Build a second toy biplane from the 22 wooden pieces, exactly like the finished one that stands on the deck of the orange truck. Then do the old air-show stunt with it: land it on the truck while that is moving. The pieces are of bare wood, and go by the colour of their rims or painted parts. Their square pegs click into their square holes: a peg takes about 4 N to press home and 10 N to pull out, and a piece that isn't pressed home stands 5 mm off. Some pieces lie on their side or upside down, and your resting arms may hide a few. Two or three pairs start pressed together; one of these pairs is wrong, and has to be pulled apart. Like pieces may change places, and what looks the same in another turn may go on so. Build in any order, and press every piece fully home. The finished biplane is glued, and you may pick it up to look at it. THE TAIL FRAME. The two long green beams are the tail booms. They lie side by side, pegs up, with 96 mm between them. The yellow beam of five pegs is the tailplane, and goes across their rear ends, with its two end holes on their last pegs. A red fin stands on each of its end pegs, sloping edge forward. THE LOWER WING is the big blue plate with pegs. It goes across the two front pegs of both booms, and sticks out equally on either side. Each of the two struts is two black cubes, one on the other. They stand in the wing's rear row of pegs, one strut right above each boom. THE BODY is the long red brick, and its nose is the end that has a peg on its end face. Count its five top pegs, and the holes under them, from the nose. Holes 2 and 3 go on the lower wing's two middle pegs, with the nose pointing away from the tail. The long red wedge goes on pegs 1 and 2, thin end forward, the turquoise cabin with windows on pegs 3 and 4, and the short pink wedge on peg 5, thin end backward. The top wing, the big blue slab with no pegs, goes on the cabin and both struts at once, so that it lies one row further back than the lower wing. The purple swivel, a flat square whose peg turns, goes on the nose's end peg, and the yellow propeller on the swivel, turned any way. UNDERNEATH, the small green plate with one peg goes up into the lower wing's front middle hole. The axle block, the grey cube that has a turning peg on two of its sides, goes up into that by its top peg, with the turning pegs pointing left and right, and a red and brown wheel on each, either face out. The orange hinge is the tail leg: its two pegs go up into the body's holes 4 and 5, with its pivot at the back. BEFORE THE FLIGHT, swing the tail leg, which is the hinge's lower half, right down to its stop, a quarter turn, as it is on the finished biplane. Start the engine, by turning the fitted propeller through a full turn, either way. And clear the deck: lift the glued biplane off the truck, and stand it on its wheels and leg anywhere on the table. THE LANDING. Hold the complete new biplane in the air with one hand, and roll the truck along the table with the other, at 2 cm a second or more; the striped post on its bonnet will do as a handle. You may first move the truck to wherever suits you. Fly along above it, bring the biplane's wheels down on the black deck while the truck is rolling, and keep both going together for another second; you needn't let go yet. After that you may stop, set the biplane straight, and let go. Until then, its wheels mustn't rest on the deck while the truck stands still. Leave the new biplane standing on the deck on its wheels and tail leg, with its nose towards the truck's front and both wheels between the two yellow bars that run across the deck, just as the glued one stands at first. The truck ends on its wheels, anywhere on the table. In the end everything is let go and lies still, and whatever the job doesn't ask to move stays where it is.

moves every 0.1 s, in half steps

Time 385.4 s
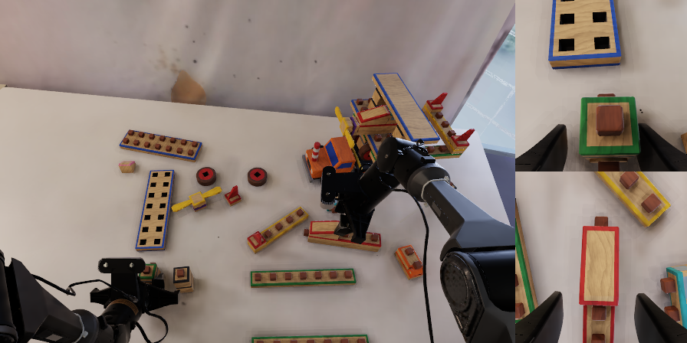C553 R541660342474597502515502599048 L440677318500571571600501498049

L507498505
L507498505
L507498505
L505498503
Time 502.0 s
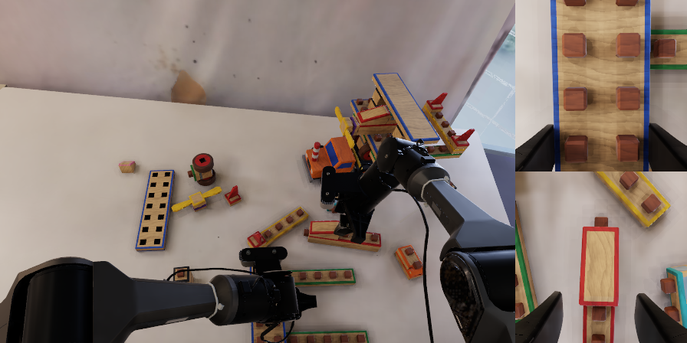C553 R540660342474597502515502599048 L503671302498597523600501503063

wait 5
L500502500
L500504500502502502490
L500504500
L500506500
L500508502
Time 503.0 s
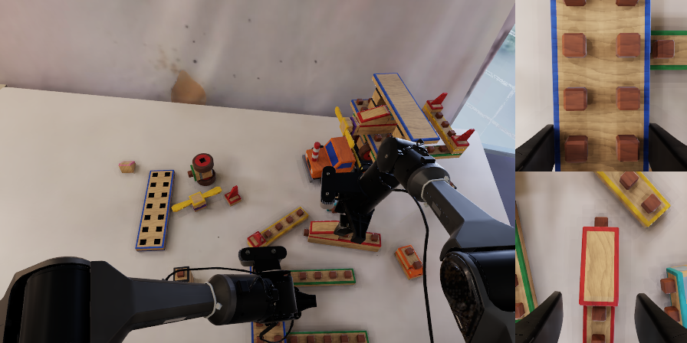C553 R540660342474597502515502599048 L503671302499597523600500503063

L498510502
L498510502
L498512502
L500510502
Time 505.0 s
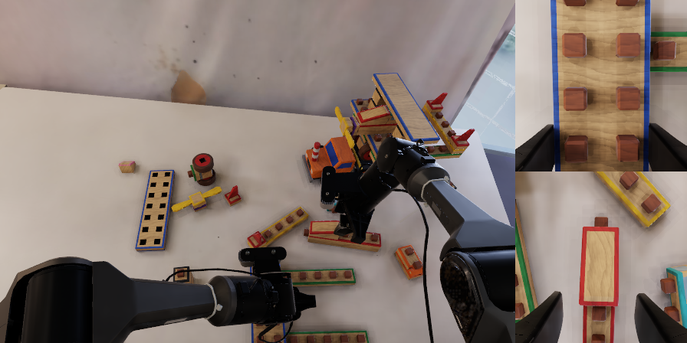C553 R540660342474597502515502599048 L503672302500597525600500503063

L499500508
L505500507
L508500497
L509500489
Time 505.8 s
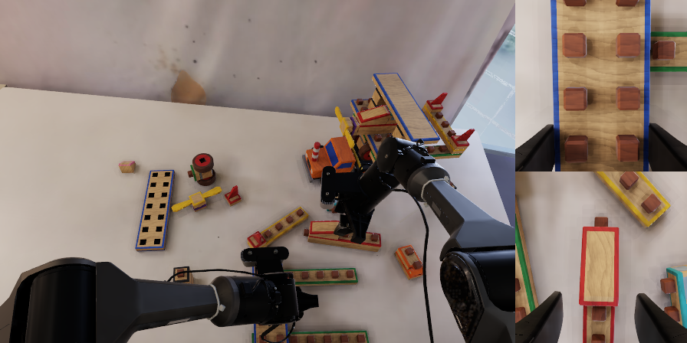C553 R540660342474597502515502599048 L504672302500597525600499503063

L489502491
L488502500
L490502503
L492502501
L494504497
L494502497
L494502497
L494502497
L494502497
L494502497
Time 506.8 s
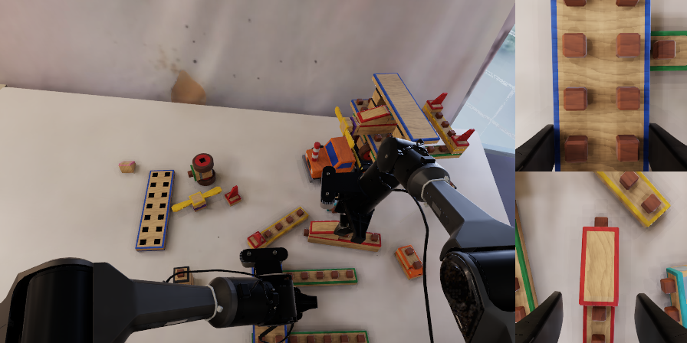C553 R540660342474597502515502599048 L504672302501597525600499502063

L495502497
L496502499
L496502499
L496502499
L500488500
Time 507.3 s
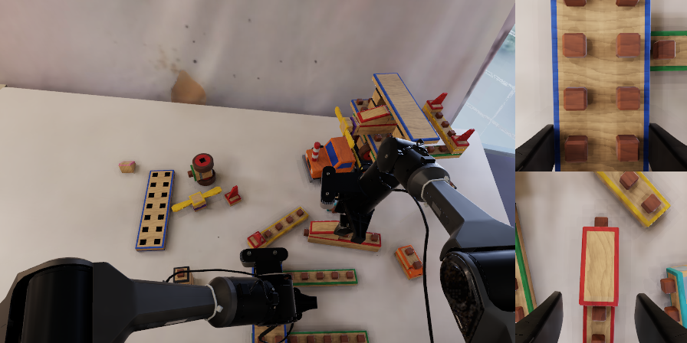C553 R540660342474597502515502599048 L503672302501597525600499501063

L504476501500500498490
L504478499500498498490
L506482501500494500490
L508484503502494498490
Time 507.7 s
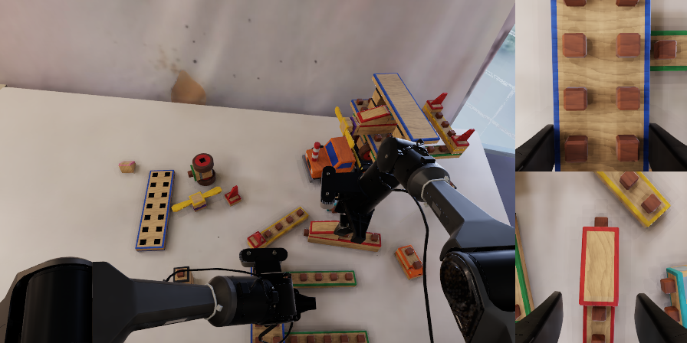C553 R540660342474597502515502599048 L503672302499597524600500501063

L510486503502496498490
L512488502
L512488502501496496490
L512486502503496495490
L512486502503496495490
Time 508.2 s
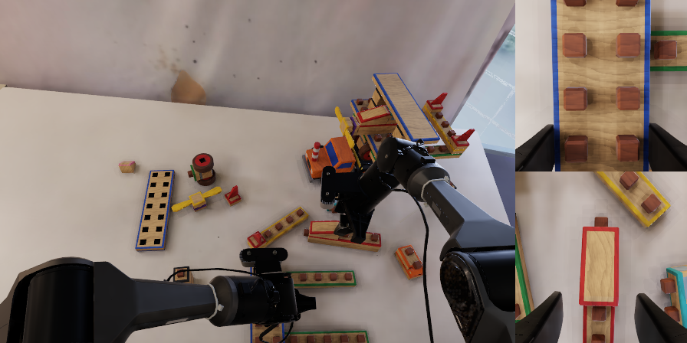C553 R540660342474597502515502599048 L502672302499597524600501501063

L512486502501496496490
L511486505501496496490
L509486505
L508490501
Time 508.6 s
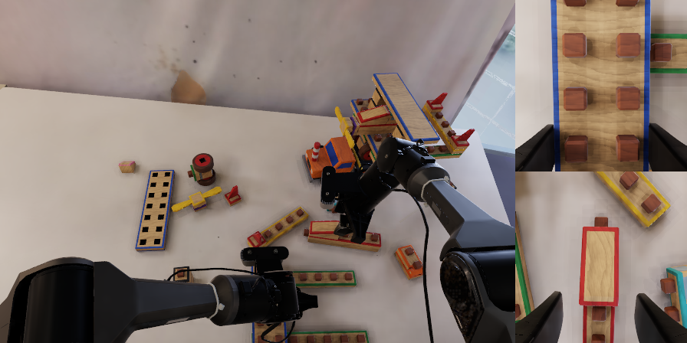C553 R540660342474597502515502599049 L503671302499597524600500503063

L504492501
L502494502
L500496500
hold
L498498500
L494500499502504500490
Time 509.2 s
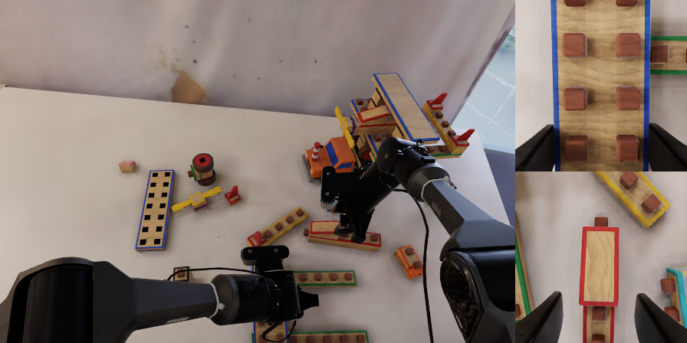C553 R540660342474597502515502599049 L504670302499597524600500503063

L490500499
L490502499500506500490
L492504499
L496504501
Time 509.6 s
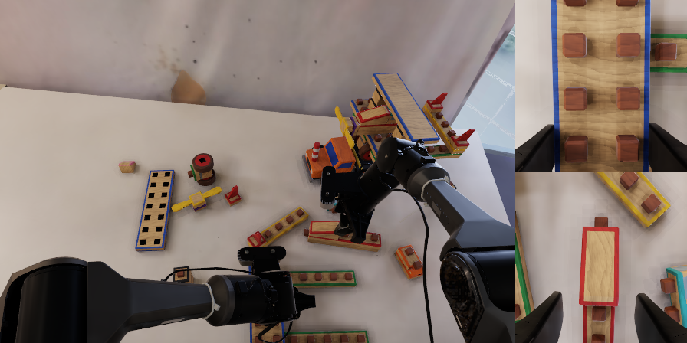C553 R540660342474597502515502599049 L502670302499597524600500503063

L498504500
hold
hold
hold
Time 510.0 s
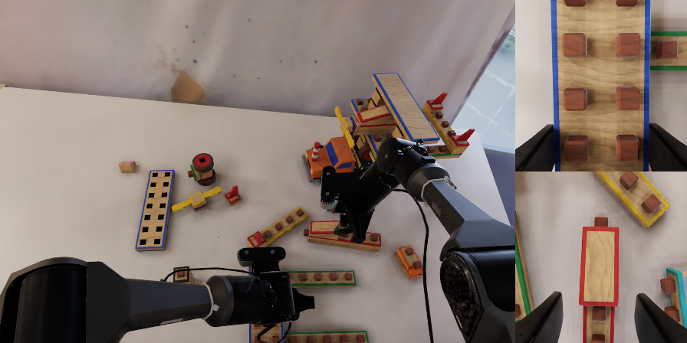C553 R540660342474597502515502599049 L502671302499597524600500501063

hold
hold
hold
L500502502
L502502502502498500490
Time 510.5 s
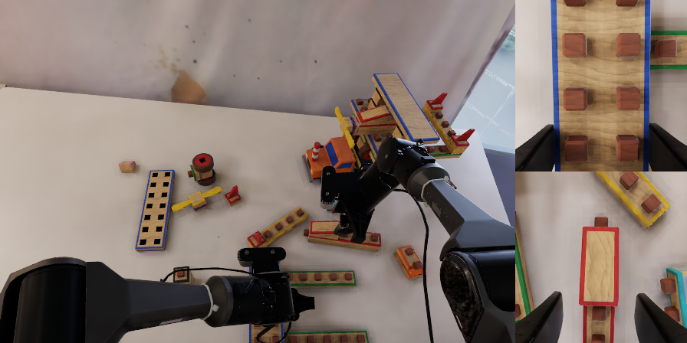C553 R540660342474597502515502599049 L502671302500597524600500501063

L500504502
L500506500
L500508500
L500508500
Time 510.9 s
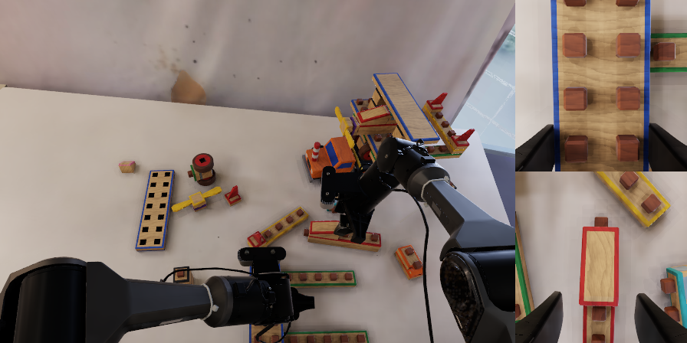C553 R540660342474597502515502599049 L502671302500597525600500500063

L500510500
L500512498
L500512498
L500510498
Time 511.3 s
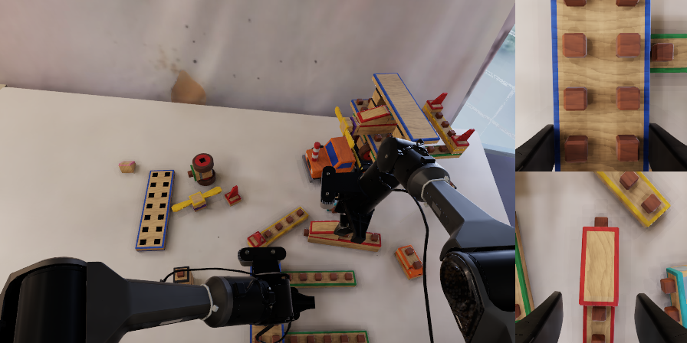C553 R540660342474597502515502599049 L502671302501597525600499500063

L498510498
L498510498
L498510498
L498508498
L498506498
L498506500
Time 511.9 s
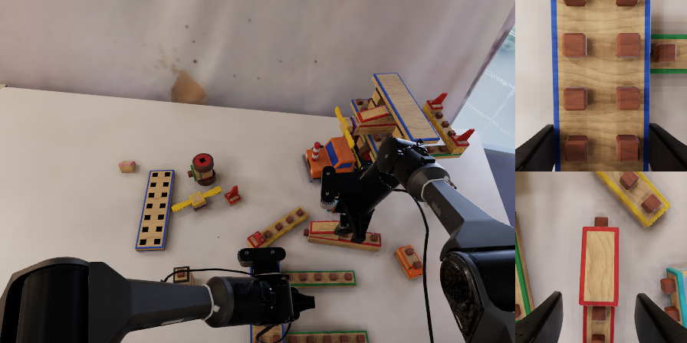C553 R540660342474597502515502599049 L502671302501597525600499501063

L498504500
L498504498
L498504498
L498504498
L498504498
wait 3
L499500496
L501498492498502502490
L501498490
L502500486
L497500490
L493500495
L494500503
L495500509
L503500504
L512500500
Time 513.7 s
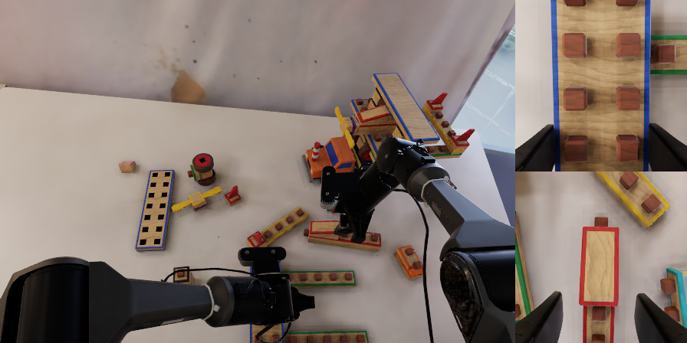C553 R540660342474597502515502599049 L502672303501597525600499500063

L511500492
L506500485
L502500484
L496502488
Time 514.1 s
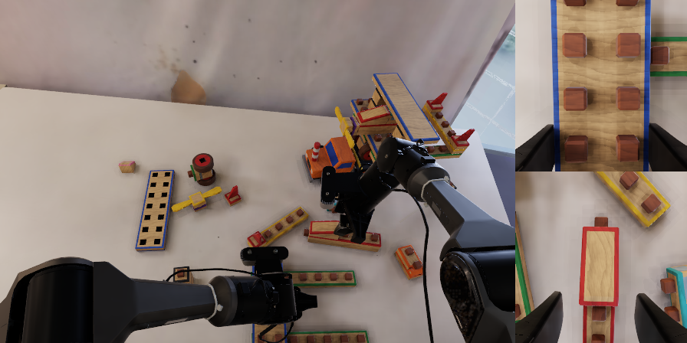C553 R540660342474597502515502599049 L504672303501597526600499501063

L491502491
L489502493
L491502495
L494504497
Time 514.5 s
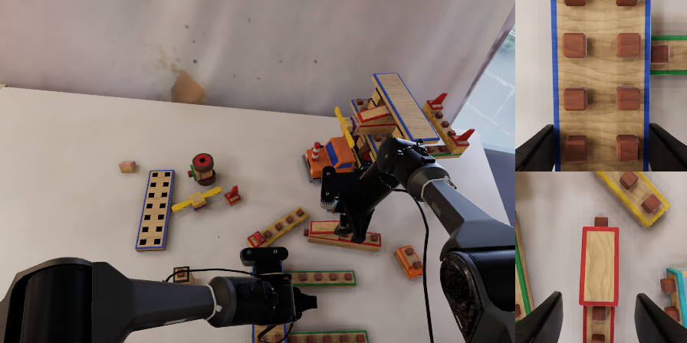C553 R540660342474597502515502599049 L503672303501597526600499500063

L494504497
L494504497
L494504497
L493502495
L493502495
L494504497
L495502497
L495502497
L498490498500500500490
L502476502502500498490
L500478498
L497482496500500500490
L497482496498500500490
L495484495
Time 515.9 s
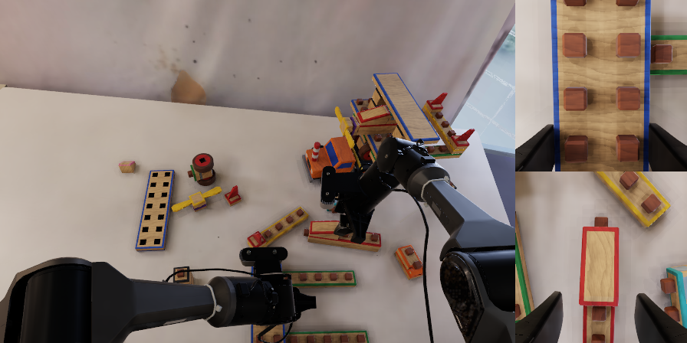C553 R540660342474597502515502599049 L503672303500597525600500500063

L497486496
L500488498
L500488498
L500488498
L500488498
L499488496
L500488498
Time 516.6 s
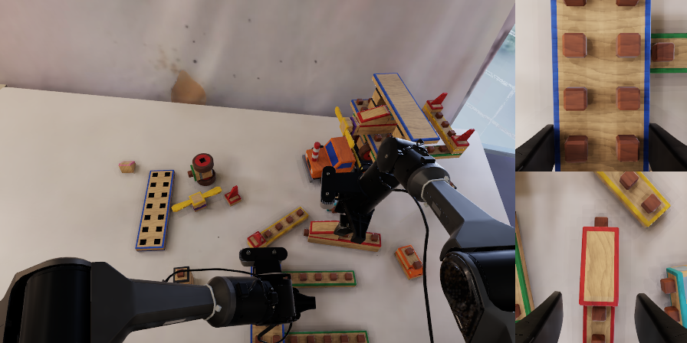C553 R540660342474597502515502599049 L502671302500597525600500500063

L502490498
L504490501
L504492501
L505494503
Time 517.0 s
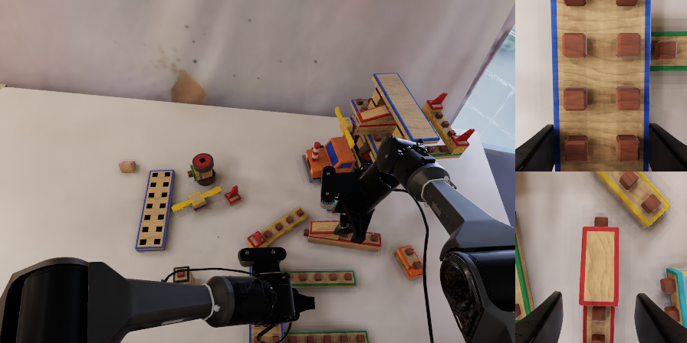C553 R540660342474597502515502599049 L502671302499597524600500501063

L505494503
L504498501
L504498501
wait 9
L502502502
L502504502
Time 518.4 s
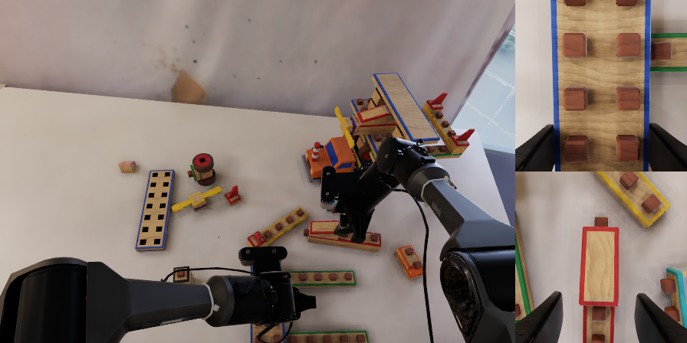C553 R540660342474597502515502599049 L503670302500597525600500501063

L502504502
L502504500
L500504500
L500506500
L500506500
L500504500
hold
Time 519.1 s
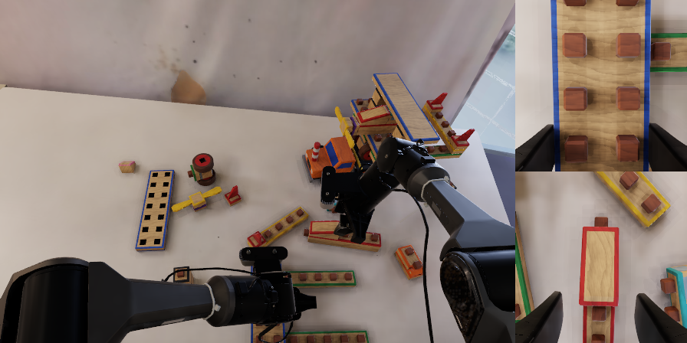C553 R540660342474597502515502599049 L503671302500597525600500501063

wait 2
L498500500
L494500501498498502490
L496500501
L498502500500500500490
L496502501
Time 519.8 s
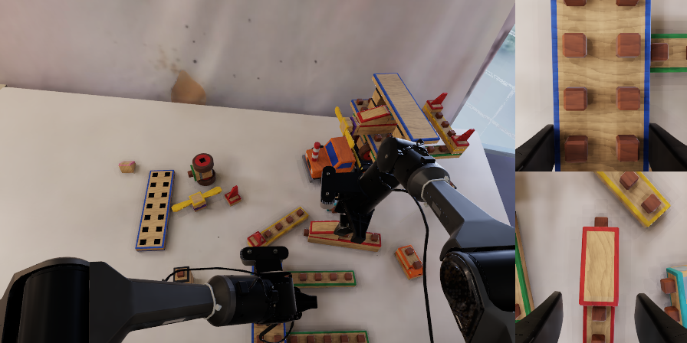C553 R540660342474597502515502599049 L503670302500597525600500500063

L496502501
L494502499
L492502499
L494502499
L496502501
hold
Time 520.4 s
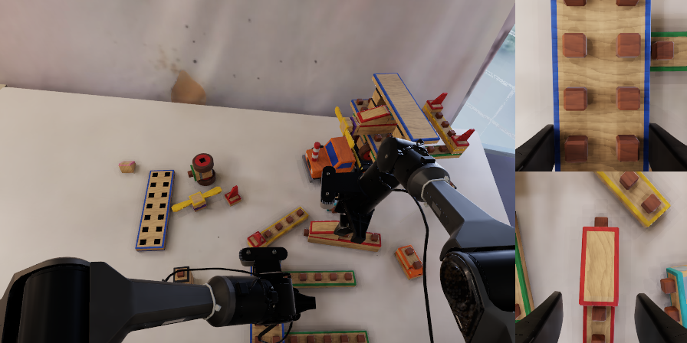C553 R540660342474597502515502599049 L502671302499597524600500500063

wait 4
L502500500
L502502500
hold
L502504500
L502506500
L502508500
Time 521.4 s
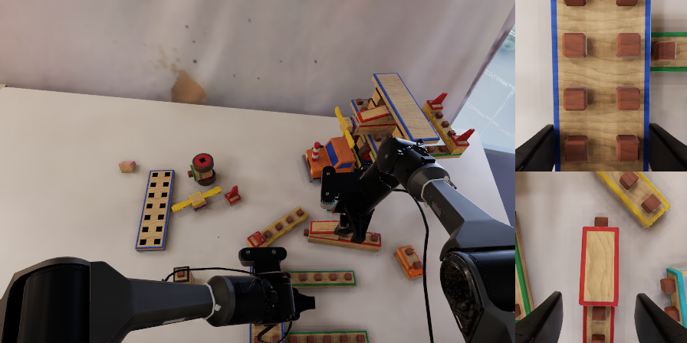C553 R540660342474597502515502599049 L502671302500597524600500500063

L502508502
L502508500
L500506500
L500506500
L500506500
L500506500
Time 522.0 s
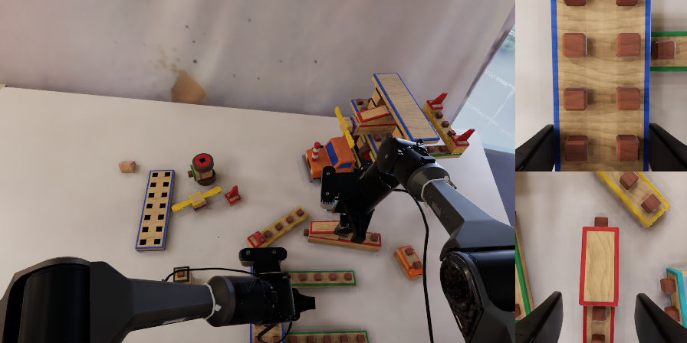C553 R540660342474597502515502599049 L502672302500597524600500500063

L500506502
L500504500
hold
L500482498
L499460494
L501436480
L504416467
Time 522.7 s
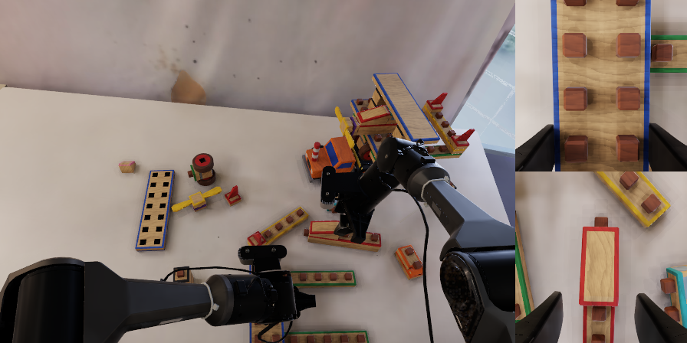C553 R540660342474597502515502599049 L502669302499597525600501501063

L503408451
L502408441497500496490
L498420444
L495428450
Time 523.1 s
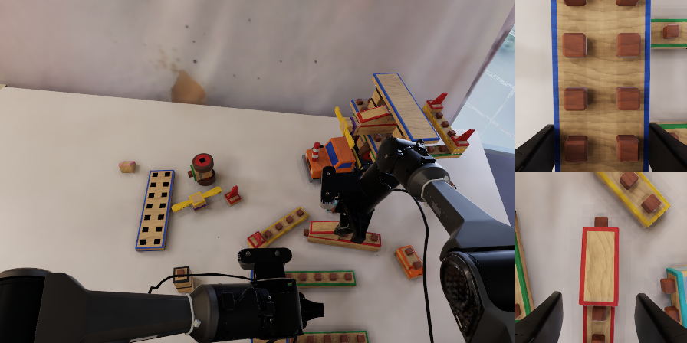C553 R540660342474597502515502599049 L503655294500597525600500501063

L495452466
L497468480
L498480488
L501484490
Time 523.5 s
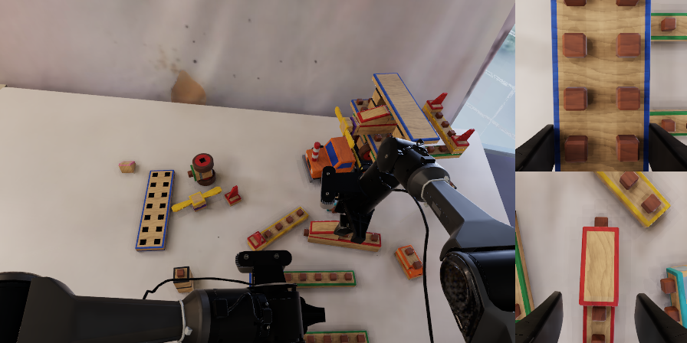C553 R540660342474597502515502599049 L502652292500597525600500501063

L501484492
L501484492
L501486492
L501492496
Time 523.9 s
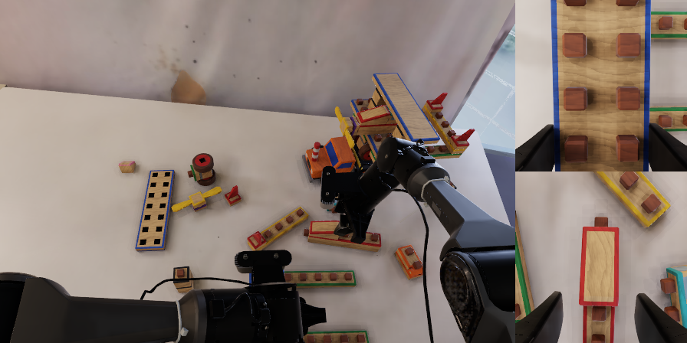C553 R540660342474597502515502599049 L503651291501597524600499501063

L500496498
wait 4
L503514504502500500490
L503522506506500501490
L505528505506500501490
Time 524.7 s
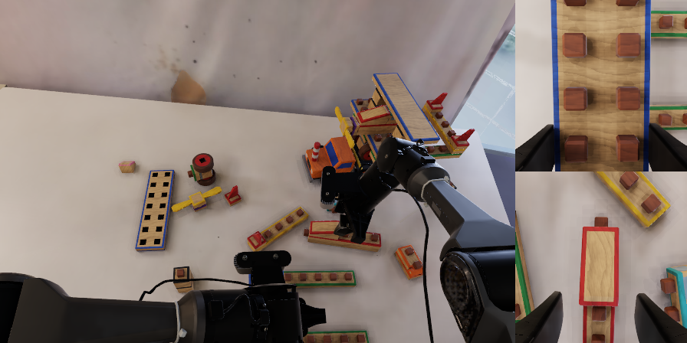C553 R540660342474597502515502599049 L502651291500597525600499502063

L503532506508500503490
L503534508508500503490
L501532508506500503490
L501532508506500501490
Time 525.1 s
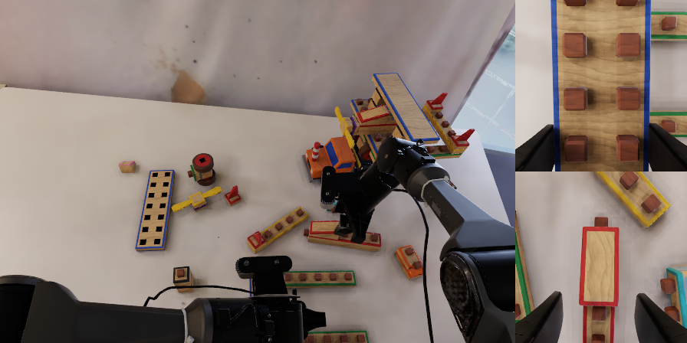C553 R540660342474597502515502599049 L503654291500596528600500502063

L501530508506500501490
L503528506506500501490
L501522504
L501516504
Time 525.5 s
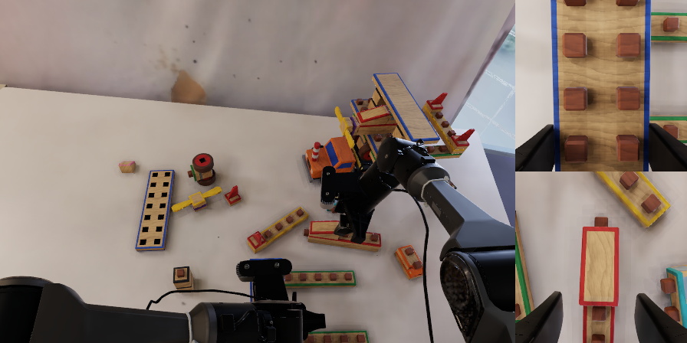C553 R540660342474597502515502599049 L503656291500596529600499503063

L499514504
L499512504
L499512504
L499510504
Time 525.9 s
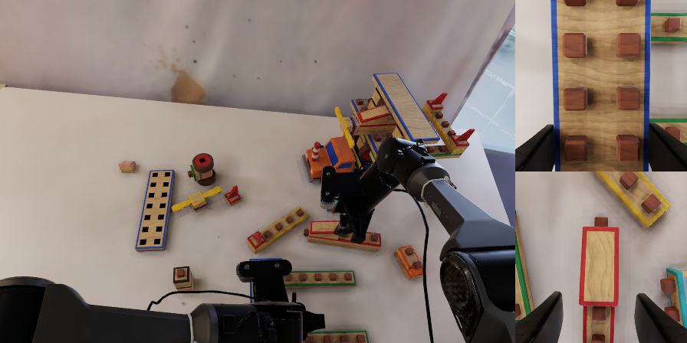C553 R540660342474597502515502599049 L503657292499595530600500503063

L500508502
hold
hold
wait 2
L500508518
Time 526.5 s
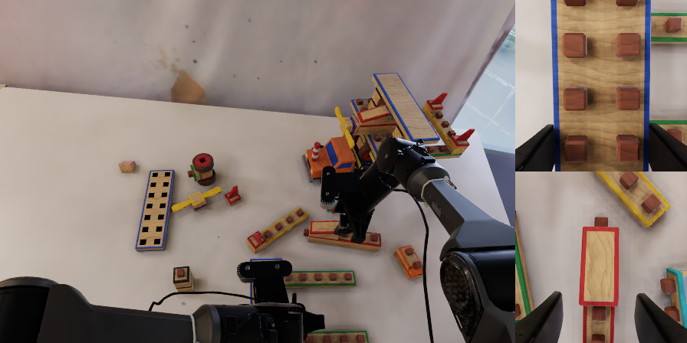C553 R540660342474597502515502599049 L503658292499595530600500502063

L501516534
L500524546
L497524551
L498522545500502502490
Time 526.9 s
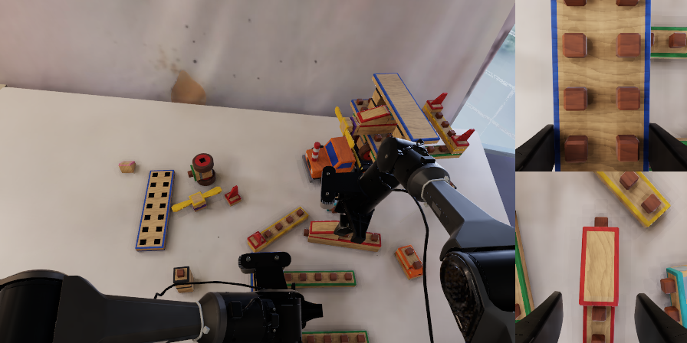C553 R540660342474597502515502599049 L503661297499595530600500503063

L499518536
L498518527
L499516520
L500514516
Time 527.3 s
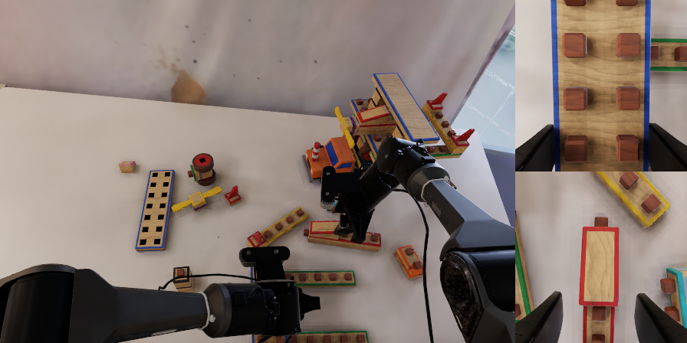C553 R540660342474597502515502599049 L503665301499595530600500502063

L500516514
L498516512
L498516512
L497510510
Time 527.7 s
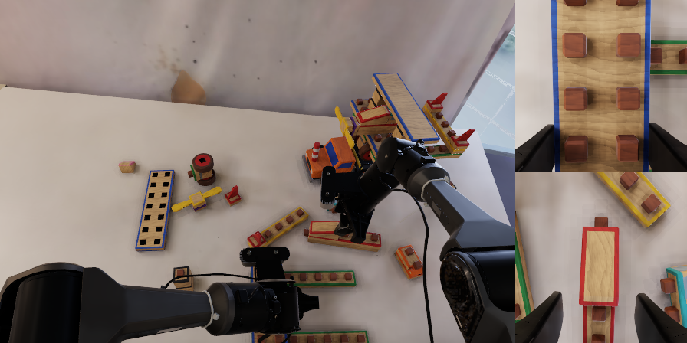C553 R540660342474597502515502599049 L503667302499595530600500502063

L497504508
L497502508
L499500506
L499500506
L497500506
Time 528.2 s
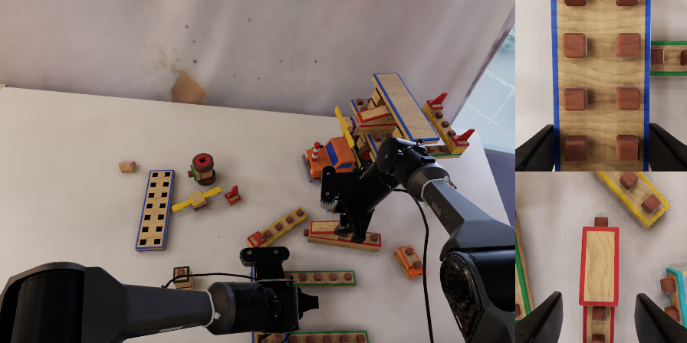C553 R540660342474597502515502599049 L503668302499595530600500502063

L499500506
L499498504
hold
hold
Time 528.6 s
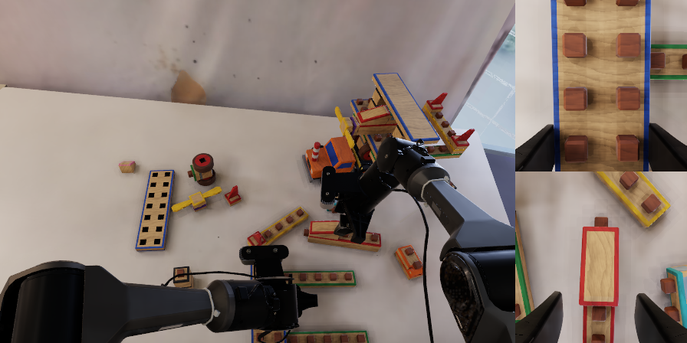C553 R540660342474597502515502599049 L503668303499595530600501502063

hold
L500502500
L500506502
L500510500
L500512500
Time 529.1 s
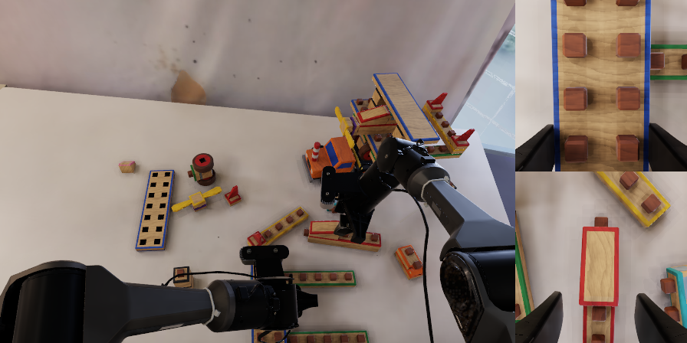C553 R540660342474597502515502599049 L503668303499595530600500502063

L498510500
L500506500
L500504500
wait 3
L500504498
L500504498
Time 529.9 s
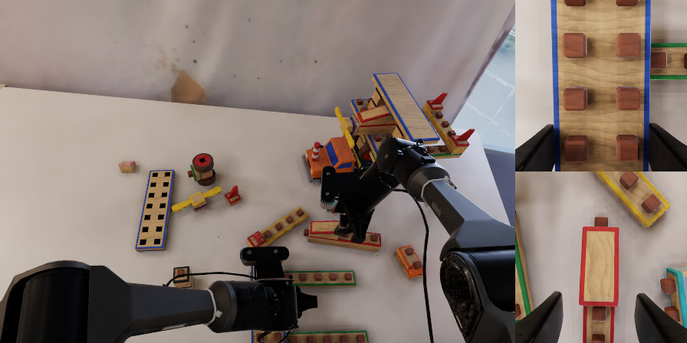C553 R540660342474597502515502599049 L503670303499595530600501501063

L500506498
L500506498
L500506498
L500506498
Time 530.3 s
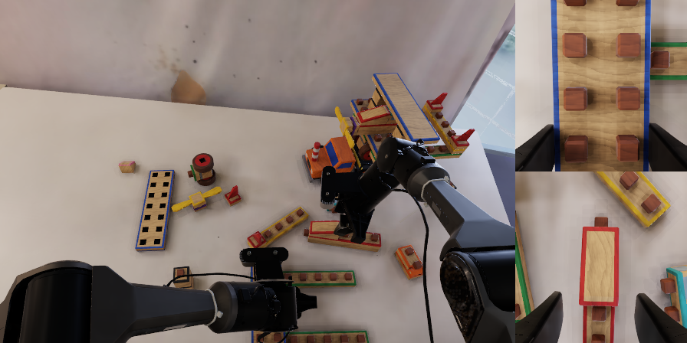C553 R540660342474597502515502599049 L503670303499595530600501502063

L500506500
L500508500
L499506496
L499504492502502500490
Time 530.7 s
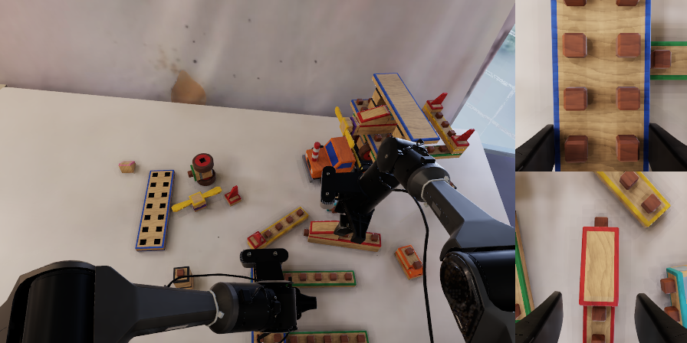C553 R540660342474597502515502599049 L503671303499595530600500502063

L497500492
L497500492
L499496490
L498496488
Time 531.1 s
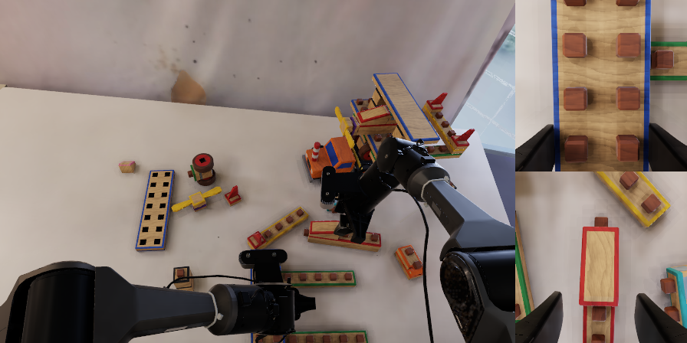C553 R540660342474597502515502599049 L503672303500595531600500502063

L498498488
L499498490
L501498490496502501490
L499498492
L499500492494502501490
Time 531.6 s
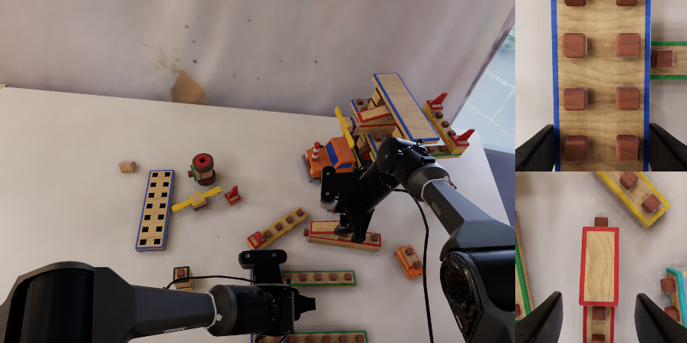C553 R540660342474597502515502599049 L503672303500595531600500501063

L499502494492502499490
L499504496492500499490
L501504496492500499490
L499504496492500499490
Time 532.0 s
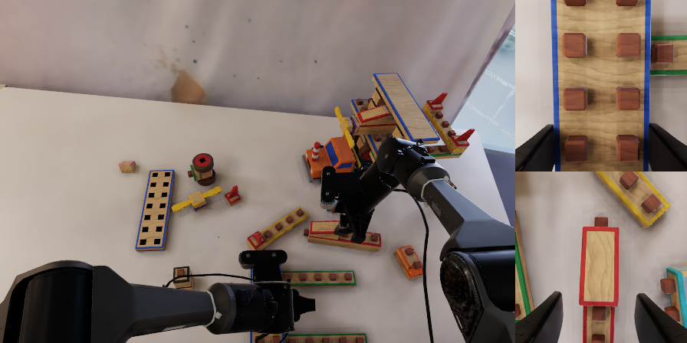C553 R540660342474597502515502599049 L503672303500596529600500500063

L499506496490500501490
L499506496492500501490
L499506496494498501490
L499508496
